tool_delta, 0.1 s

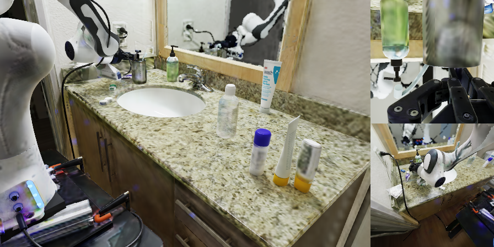R -234 245 1256, 57 16 80, -82 0 58, 12. Camera 377, 1 43 90, 100 -2 0

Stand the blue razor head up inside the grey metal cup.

R499503503500499500489
